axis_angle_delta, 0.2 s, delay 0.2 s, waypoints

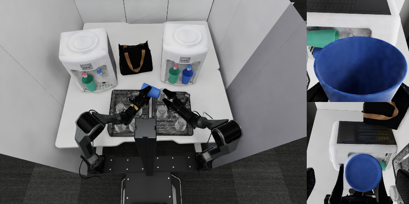R 328 -93 246, 75 66 -5, -3 -4 -100, 93. L 366 -2 232, 79 -61 -3, 4 1 100, 69. Camera -162 -4 1091, 47 -2 -88, -3 -100 1

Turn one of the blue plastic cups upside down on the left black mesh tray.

right position: 0.0 0.2 0.0; rotation: 0.24 -0.88 0.42 1.0; gripper: 9.4
left position: -0.2 -0.1 1.1; rotation: -0.67 -0.69 -0.28 1.9; gripper: 2.8
